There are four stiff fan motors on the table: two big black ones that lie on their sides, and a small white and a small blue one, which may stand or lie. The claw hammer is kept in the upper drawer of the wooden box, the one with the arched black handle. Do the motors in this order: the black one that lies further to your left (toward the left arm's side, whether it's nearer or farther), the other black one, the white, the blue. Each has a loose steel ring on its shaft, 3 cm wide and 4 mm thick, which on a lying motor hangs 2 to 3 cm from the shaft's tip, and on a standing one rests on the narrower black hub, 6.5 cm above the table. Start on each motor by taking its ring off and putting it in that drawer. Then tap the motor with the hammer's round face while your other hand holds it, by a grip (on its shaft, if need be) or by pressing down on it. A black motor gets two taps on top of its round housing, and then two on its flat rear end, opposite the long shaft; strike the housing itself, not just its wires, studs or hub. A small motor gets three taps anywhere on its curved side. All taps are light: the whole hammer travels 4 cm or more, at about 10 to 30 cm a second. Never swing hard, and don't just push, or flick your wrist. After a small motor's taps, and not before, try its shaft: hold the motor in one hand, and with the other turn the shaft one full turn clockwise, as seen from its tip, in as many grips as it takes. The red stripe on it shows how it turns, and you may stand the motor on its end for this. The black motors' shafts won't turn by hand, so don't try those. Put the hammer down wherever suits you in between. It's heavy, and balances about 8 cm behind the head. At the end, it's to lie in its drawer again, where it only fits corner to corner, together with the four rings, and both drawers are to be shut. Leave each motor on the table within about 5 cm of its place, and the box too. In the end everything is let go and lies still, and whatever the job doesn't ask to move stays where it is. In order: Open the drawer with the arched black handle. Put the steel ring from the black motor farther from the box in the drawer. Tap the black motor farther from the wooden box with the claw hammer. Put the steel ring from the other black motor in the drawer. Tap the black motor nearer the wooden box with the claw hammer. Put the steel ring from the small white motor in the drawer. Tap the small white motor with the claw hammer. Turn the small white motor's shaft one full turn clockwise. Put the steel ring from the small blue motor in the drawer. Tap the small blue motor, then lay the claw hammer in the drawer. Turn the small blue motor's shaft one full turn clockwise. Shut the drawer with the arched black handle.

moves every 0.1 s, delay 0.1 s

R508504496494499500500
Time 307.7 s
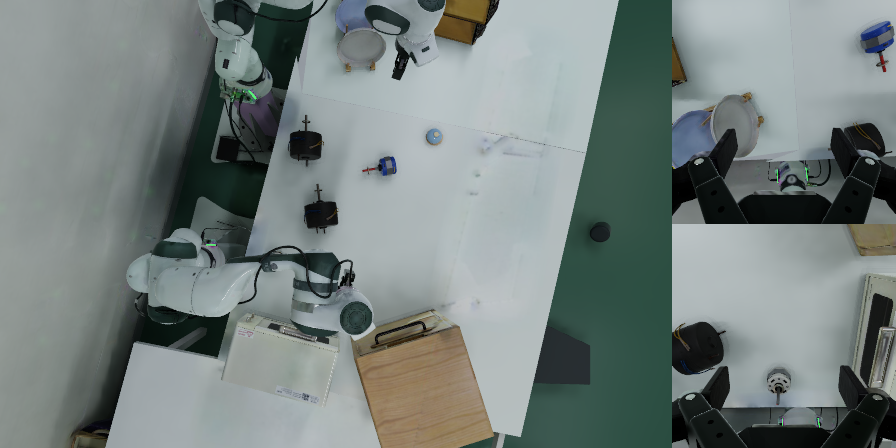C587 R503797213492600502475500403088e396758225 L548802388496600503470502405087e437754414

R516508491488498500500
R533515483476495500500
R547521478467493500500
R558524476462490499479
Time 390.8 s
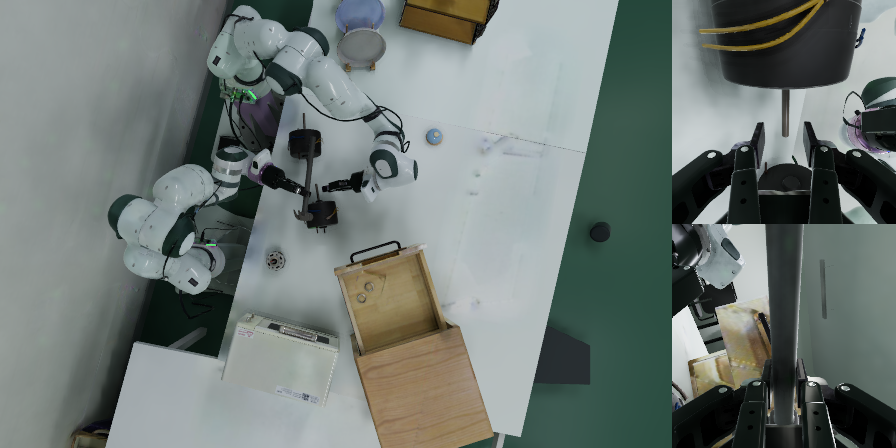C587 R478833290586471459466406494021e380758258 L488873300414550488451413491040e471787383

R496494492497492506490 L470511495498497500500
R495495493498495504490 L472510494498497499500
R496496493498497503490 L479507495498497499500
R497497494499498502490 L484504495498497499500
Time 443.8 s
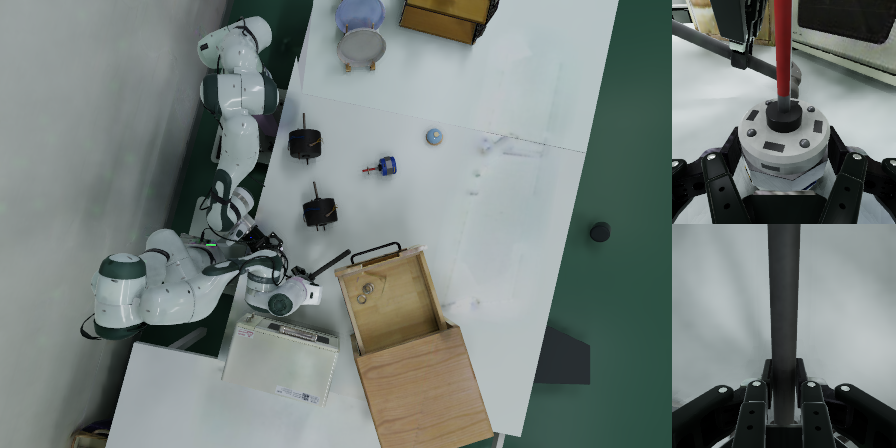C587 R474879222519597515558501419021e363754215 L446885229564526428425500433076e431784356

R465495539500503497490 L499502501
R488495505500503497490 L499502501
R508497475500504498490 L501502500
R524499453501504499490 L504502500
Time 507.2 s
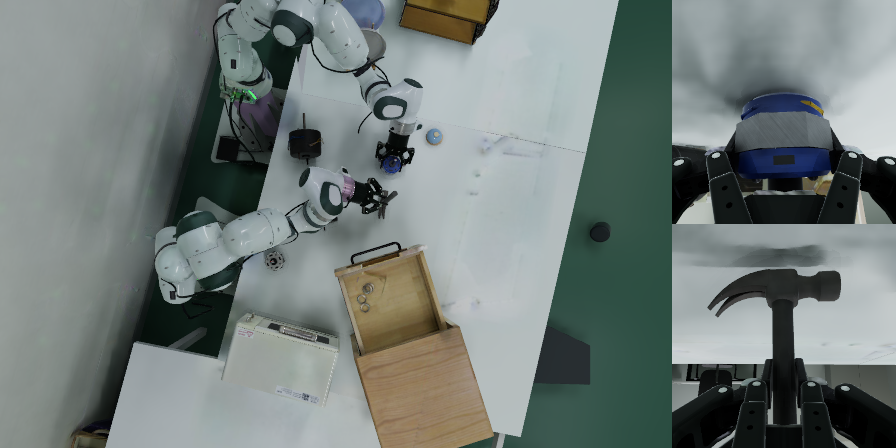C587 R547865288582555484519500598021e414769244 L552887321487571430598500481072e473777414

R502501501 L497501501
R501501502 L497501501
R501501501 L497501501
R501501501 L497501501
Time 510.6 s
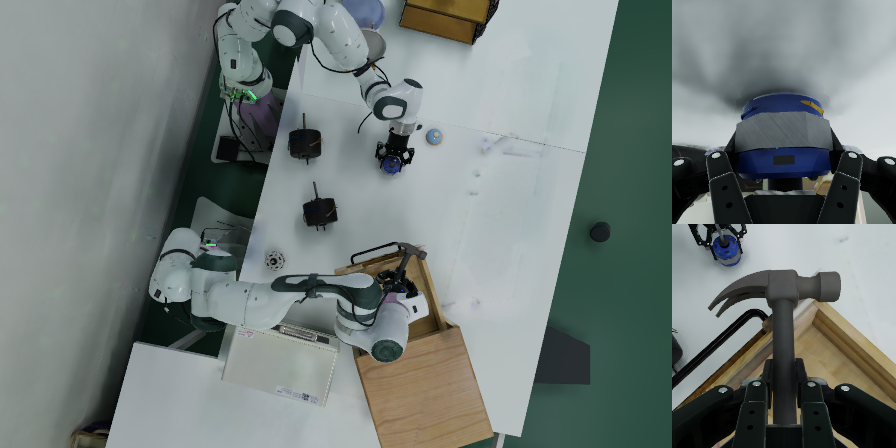C587 R551808227523585548589501454021e418773216 L552887321487571430598500481072e473777414

R511514471519496490490 L497501502
R503513467517498489490 L497501502
R498507466513499490490 L497501502
R494503468510499491490 L497501502
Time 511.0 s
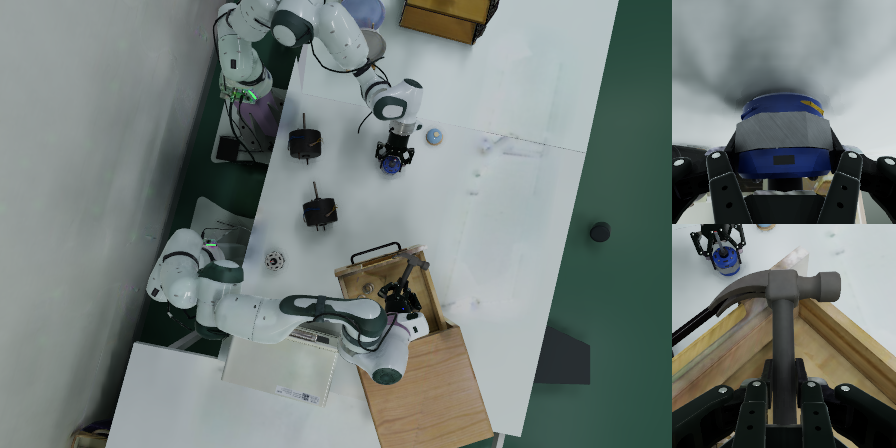C587 R551814218525576560590504457021e419776210 L552887321487571430598500481072e473777414

R493505470505499493490 L497501502
R493508472502499494490 L497501502
R496517479498499496490 L497501502
R498526485495499498490 L497501502
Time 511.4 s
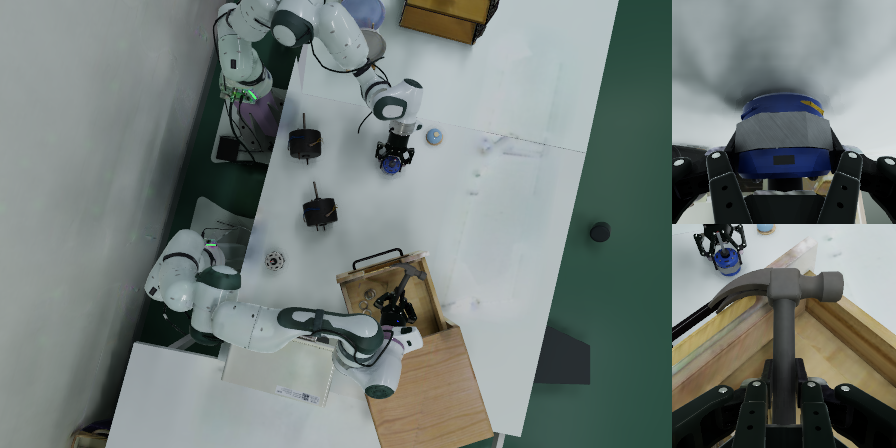C587 R549815212526574561590504457021e418775207 L552887321487571430598500481072e473777414

R501534488492499499490 L497501502
R502540489490499500490 L497501502
R503541489489499500490 L497501502
R502546488489499501490 L497501502
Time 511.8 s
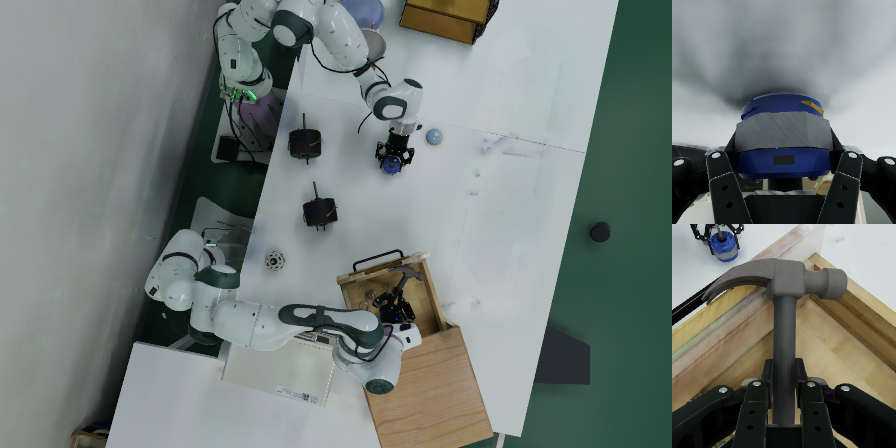C587 R549820212525579556590502457021e417775208 L552887321487571430598500481072e473777414

R501551490491499502490 L497501502
R500555492492499503490 L497501502
R501547495496499502490 L497501502
R501535497 L497501502
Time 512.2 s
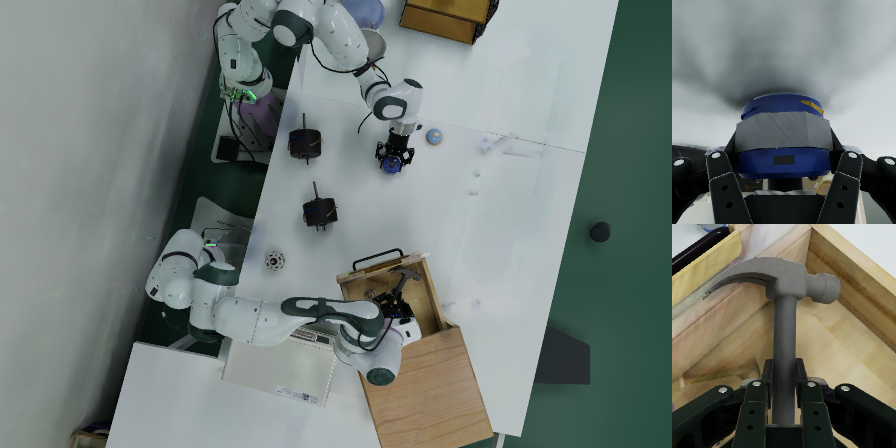C587 R549828210524584548590500456021e417774210 L552887321487571430598500481072e473777414

R501528498 L497501502
R504517499 L497501502
R504515499 L497501502
R504515499 L497501502
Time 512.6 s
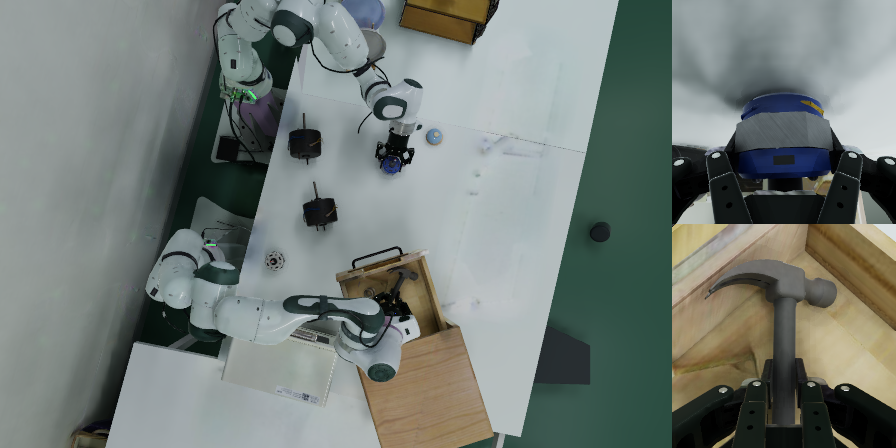C587 R548831210522585547590501456020e417774210 L552887321487571430598500481072e473777414

R504515499 L497501502
R504515499 L497501502
R504515499 L497501502
R504515499 L497501502
R503510499501499499490 L497501502
R502506500 L497501502
R503500497500500500490 L497501502
R504495494 L497501502
R506497491498500497490 L497501502
R508498488496500494490 L497501502
R509500486493499489490 L497501502
R509502486490499485490 L497501502
R505503488488498482490 L497501502
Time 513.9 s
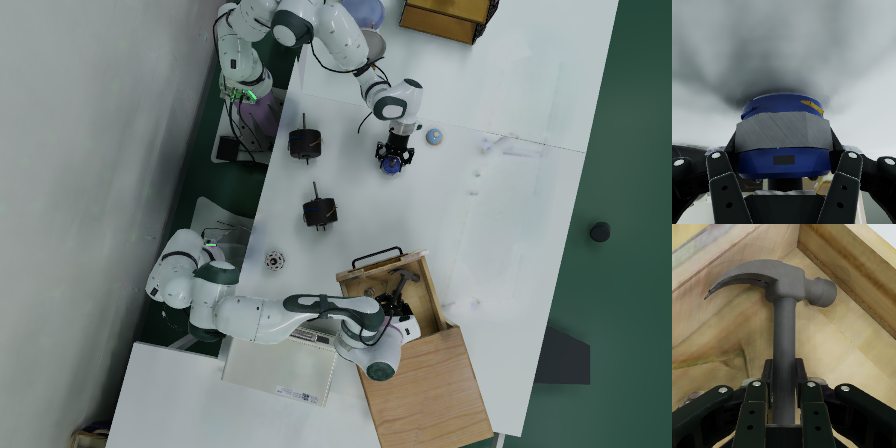C587 R551832207528586543590493456021e416773211 L552887321487571430598500481072e473777414

R501504490487498482490 L497501502
R498503493489498485490 L497501502
R496502494492499487490 L497501502
R495501495495499491490 L497501502
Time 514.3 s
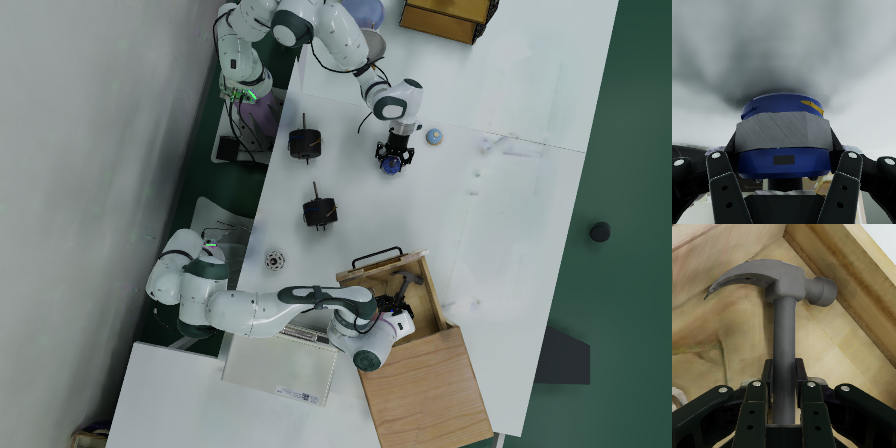C587 R553833206540586533588475460020e411768214 L552887321487571430598500481072e473777414

R496500495498499494490 L497501502
R496499496500499496490 L497501502
R498499496501499497490 L497501502
R498499496 L497501502
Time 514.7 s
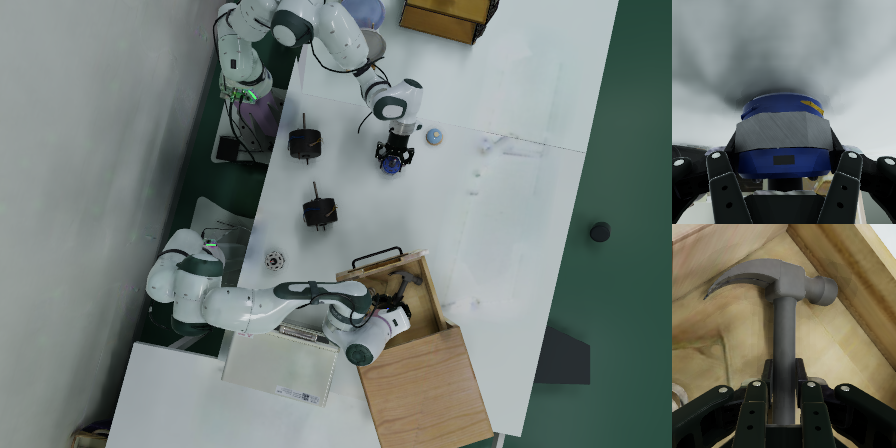C587 R552834206542585531587471461020e408766215 L552887321487571430598500481072e473777414

R499499496 L497501502
R499499496 L497501502
R500498497 L497501502
R501498499 L497501502
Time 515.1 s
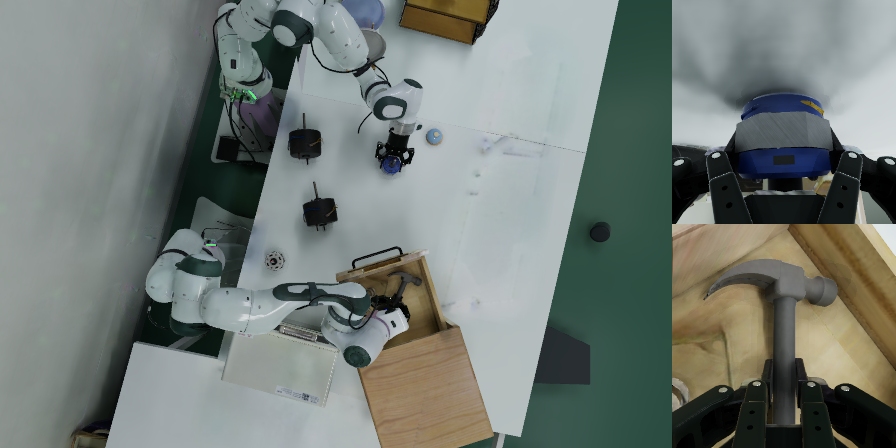C587 R551834204543584532587470461021e408766215 L552887321487571430598500481072e473777414

R501498501 L497501502
R502498502 L497501502
R502498502 L497501502
R502498502 L497501502
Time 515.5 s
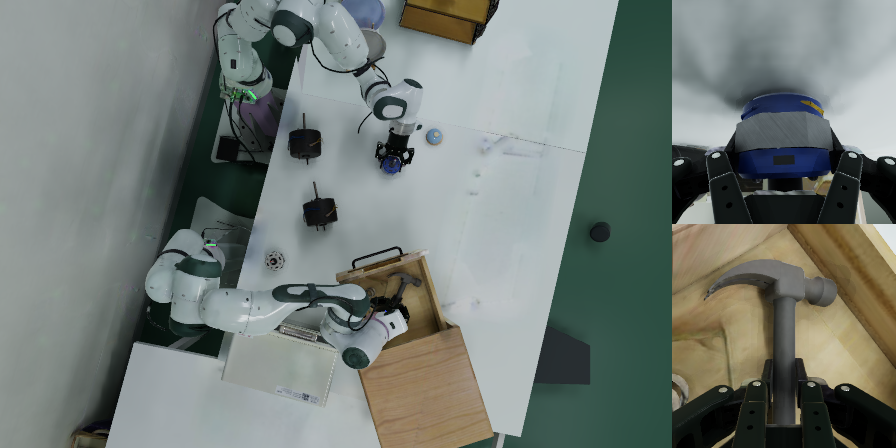C587 R551834204544584532587469461020e408766215 L552887321487571430598500481072e473777414

R502498502 L497501502
R502498502500500500520 L497501502
R502498501500501500520 L497501502
R502498500500501500520 L497501502
R501500499500501500513 L497501502
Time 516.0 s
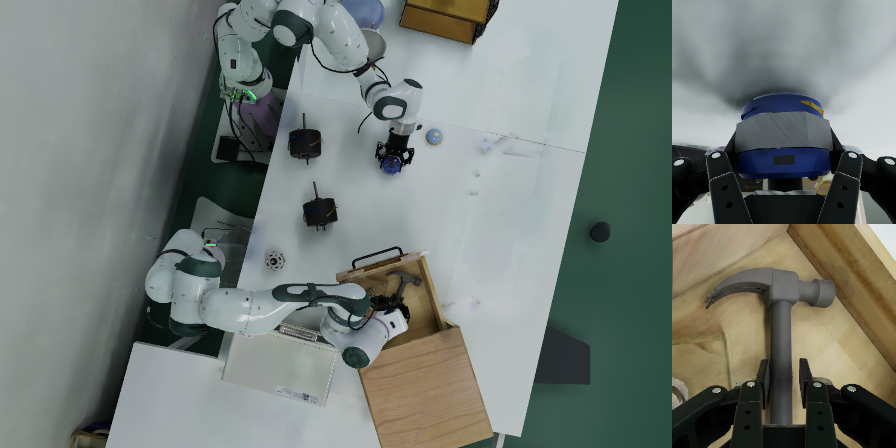C587 R552832205545583532586468461040e407766215 L552887321487571430598500481072e473777414

R499505499 L497501502
R499508499 L497501502
R499509499 L497501502
R499509499 L497501502
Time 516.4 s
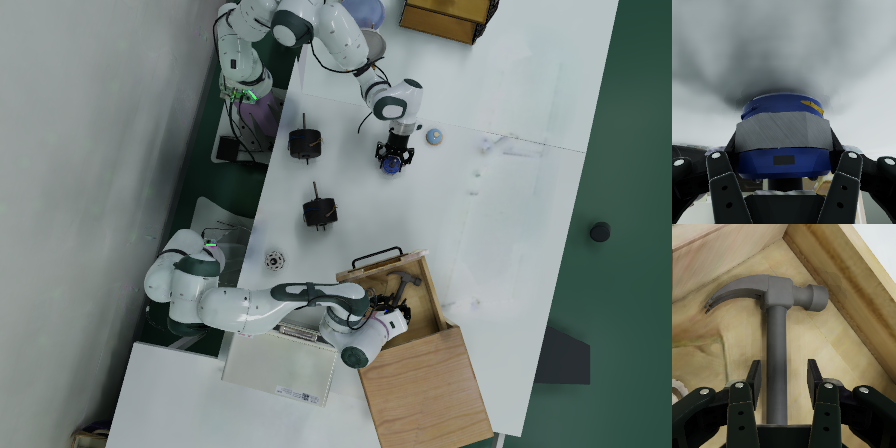C587 R552831205545583532586468461041e407765215 L552887321487571430598500481072e473777414

R500507498 L497501502
R500504498 L497501502
R500501499 L497501502
R500500499 L497501502
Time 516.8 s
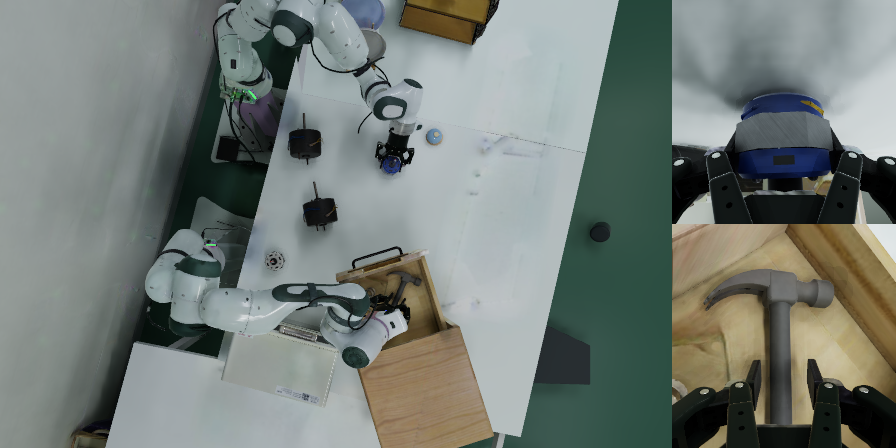C587 R551834205544584532586469460041e407766215 L552887321487571430598500481072e473777414

L497501502
L497501502
L497501502
L497501502
L497501502
L497501502
L497501502
L497501502
L497501502
R496488497 L497501502
R492477494 L497501502
R487455491 L497501502
R481437490 L497501502
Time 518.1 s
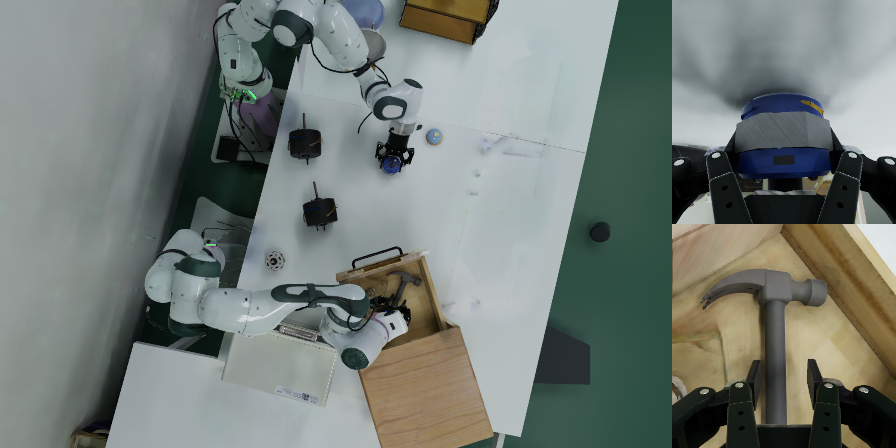C587 R551829203546583531586468460041e406765215 L552887321487571430598500481072e473777414

R481429498501499501500 L498497503500500501516
R483429506503499500500 L498493505500500501516
R487444526506498499500 L499483509500500501516
R490459542509498497500 L502474514501499500512
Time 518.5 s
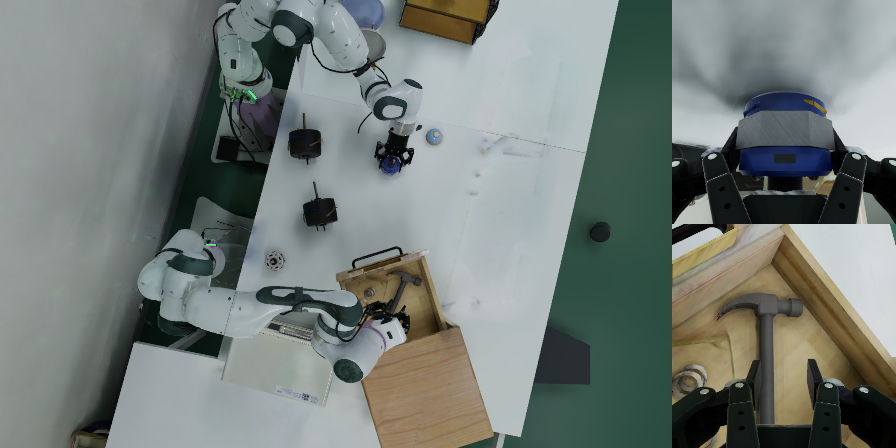C587 R547807203547583532585467460041e401762217 L550887320484570430598502480087e473777414

R493474563513497495500 L507462520
R493484577515497494500 L510452525501498497500
R491492584516497493500 L510444530501499497500
R491496585516498491500 L509440532501499497500
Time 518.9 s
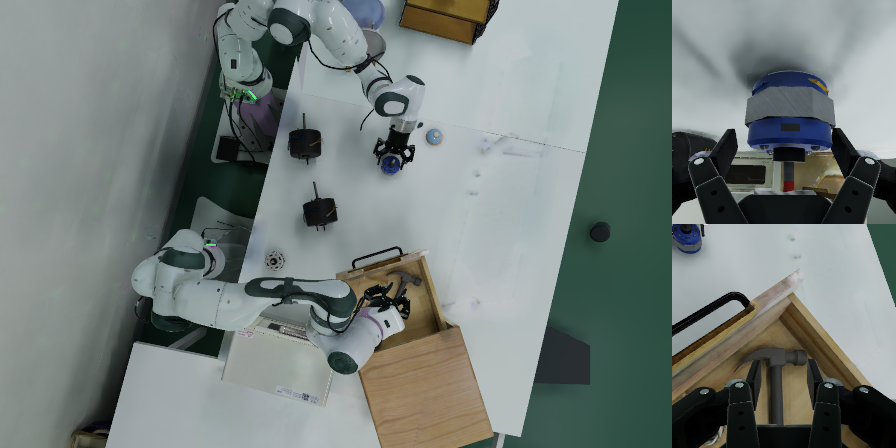C587 R547799223550575544585468458041e397759221 L551879323484569430598503480087e470774415

R490501584516499490500 L508449529502498497500
R489505582516500489500 L507459524502498497500
R490510580515501489500 L505473518502498497500
R490514578515501489500 L503484514501499497500
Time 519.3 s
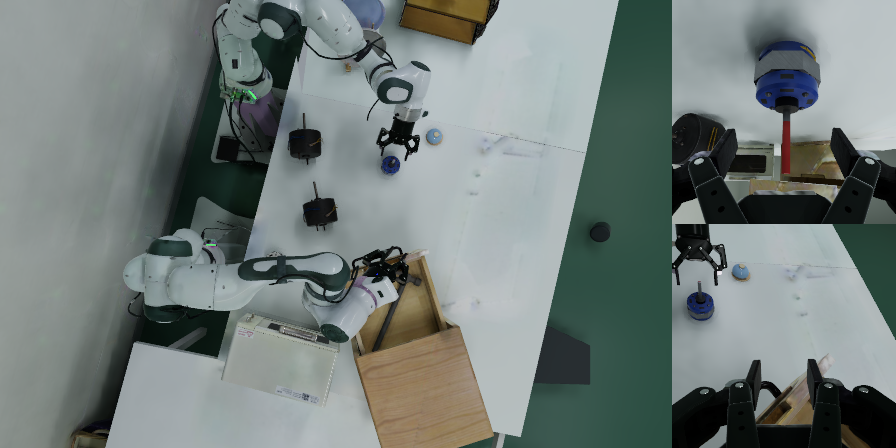C587 R547798250556560557582469452041e392757227 L552867327484570430598502480087e465769416

R491517577515502490500 L503490512
R492520575515502490500 L503492512
R493524573515503491500 L503492512
R495527572514504491500 L503492512
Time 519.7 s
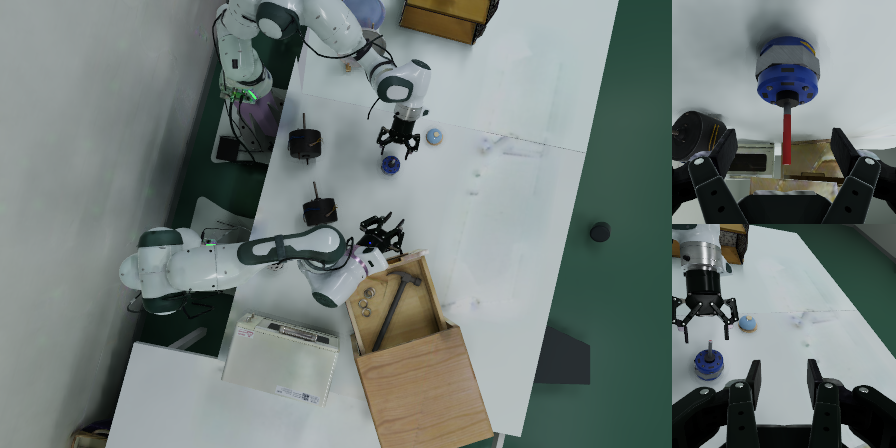C587 R545801275562543566578471445041e390756232 L552867328484570430598502480087e464768417

R497533570514504492510 L503492511
R501538568514503494510 L501493508
R504547563512502496533 L499496504
R508553559511501498524 L498498501
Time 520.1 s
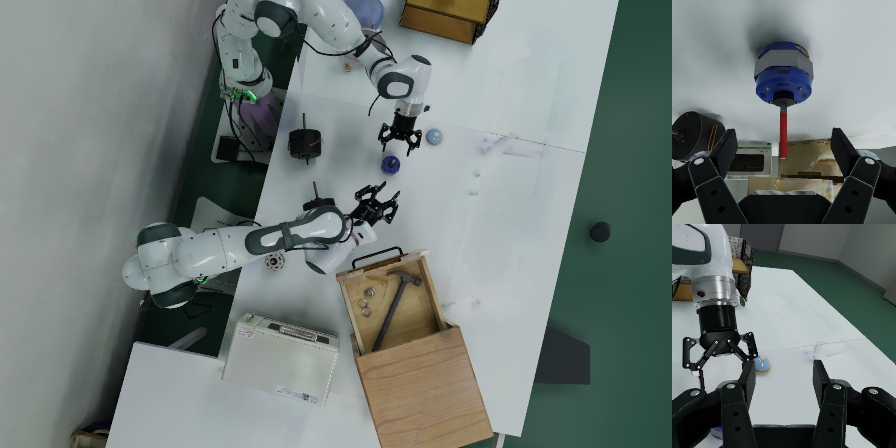C587 R543810298566529570575476439051e394758235 L554865331487571430598501482087e463767417

R511561552509500501537 L498500499
R514565547508499503524
R516571538505496506514 L501501498
R516576531503495508506 L502501498
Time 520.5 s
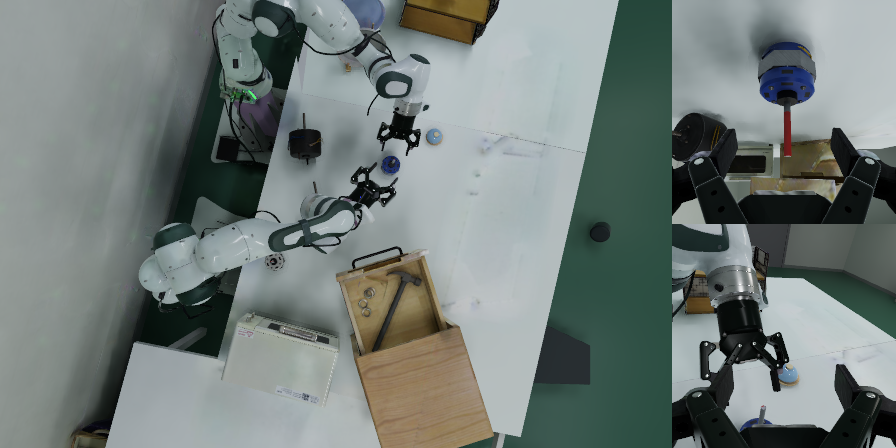C587 R543829313562525574578485439088e406763235 L553865331486571431598500481087e462766417

R516579521500493509500 L502500498
R515581514498491509500 L502500498
R514582505497490510500 L502501498
R514582499497490511500 L502501499
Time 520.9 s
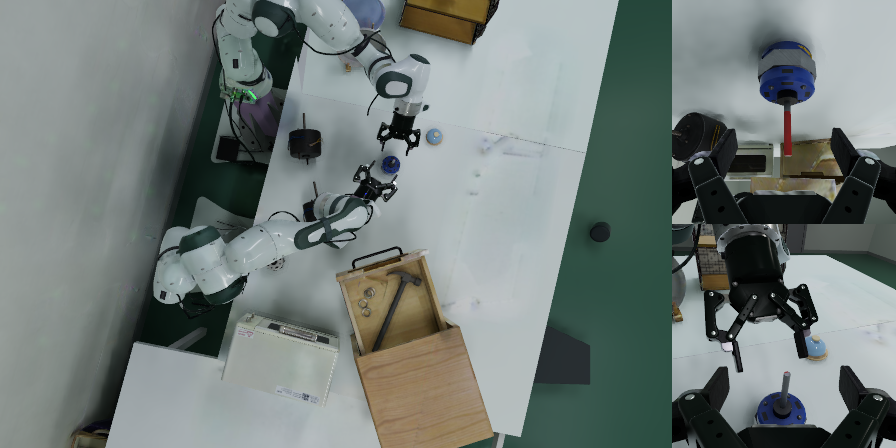C587 R545853317553533578584493446088e419773234 L553865331486571431598500481087e462766417

R513575496497491510500 L502501499
R513567495497492508500 L502501499
R511549497498494506500 L502501499
R510534500499496504500 L502501499
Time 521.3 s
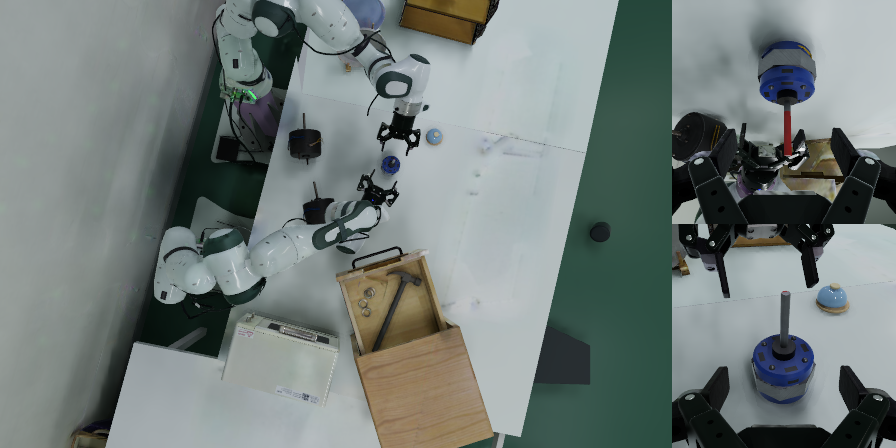C587 R547875314542542580589499454088e429782233 L553865331486571431598500481087e462766417

R507517502500497502500 L502501499
R505506504 L502500499
R504501504 L502500499
R502499504 L502499499
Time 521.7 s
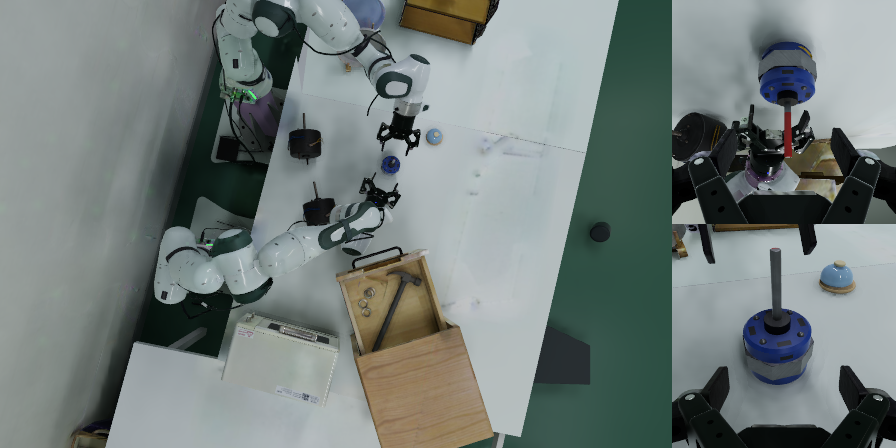C587 R549879314540543581590500456088e432786233 L553865331486571431598500481087e462767417

R502500504 L502499499
R501501503 L502499499
R501502501
hold
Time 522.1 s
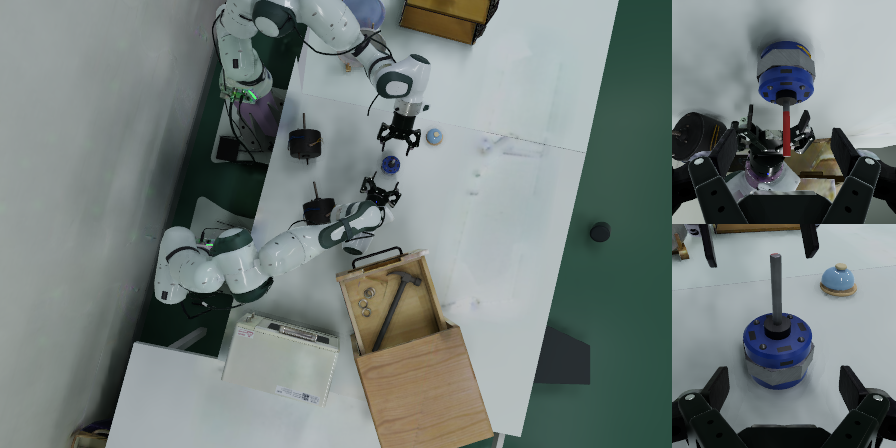C587 R549879315539543581590500457088e433787233 L553865331486570430598500481087e462767417

hold
hold
hold
hold
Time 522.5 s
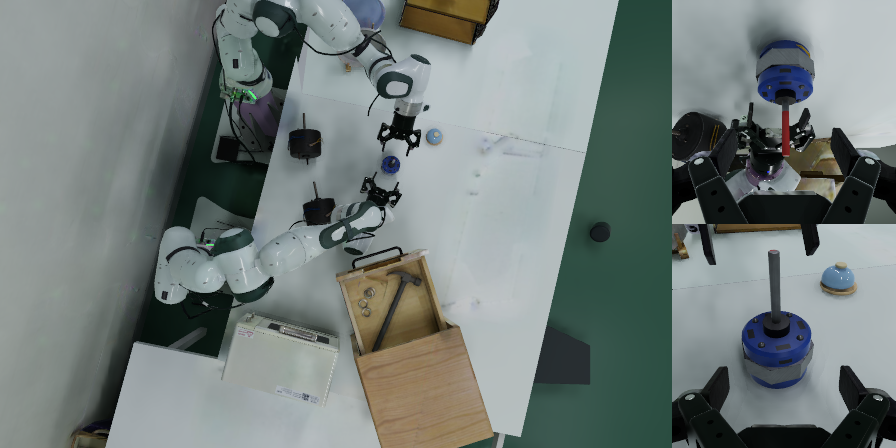C587 R549879315539543582590500457088e433787233 L553865330486570430598500481087e462767417

hold
R498500503
R498501506
R500505514
R502508521
R508512527
R514514530
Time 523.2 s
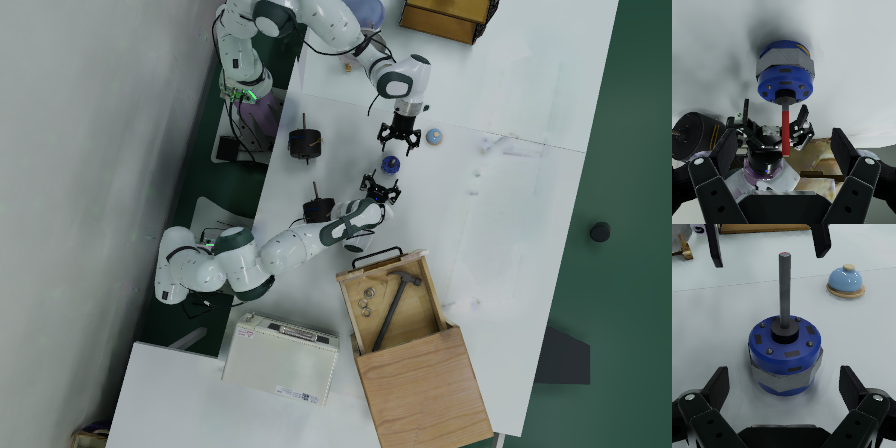C587 R549880320538542583591501458088e434789235 L553865330486570430598500481087e462767417

R517514527
R518514524
R516511516499503499500
R514508510499503499500
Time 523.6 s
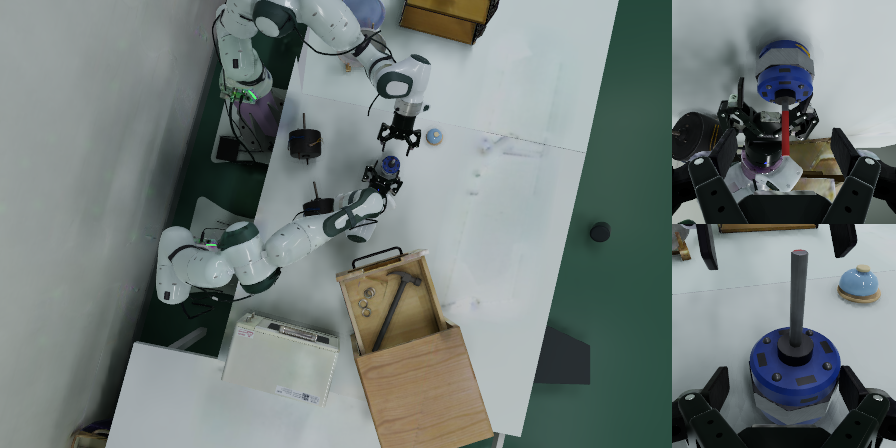C587 R552883328538542583591501458088e437794239 L553865331486570430598500481087e462767417

R509506506
R507504502
R506502500
R505501499
